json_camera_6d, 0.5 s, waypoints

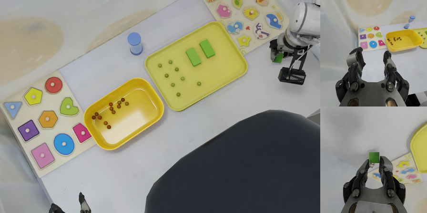R 381 -168 1036, 1 20 98, -99 -15 4, 28. L -227 240 809, -36 -79 50, 92 -38 7, 54. Camera 1025, 0 -19 -98
{"right": {"position": [0.381, -0.168, 1.036], "rotation": [-0.159, 0.967, -0.199, -0.987, -0.154, 0.042], "gripper": 0.028}, "left": {"position": [-0.227, 0.240, 0.809], "rotation": [-0.131, -0.485, -0.865, 0.922, -0.379, 0.073], "gripper": 0.054}}

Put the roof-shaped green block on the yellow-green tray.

{"right": {"position": [0.378, -0.179, 0.998], "rotation": [-0.161, 0.969, -0.187, -0.987, -0.158, 0.032], "gripper": 0.018}, "left": {"position": [-0.227, 0.240, 0.809], "rotation": [-0.131, -0.484, -0.865, 0.923, -0.378, 0.072], "gripper": 0.055}}
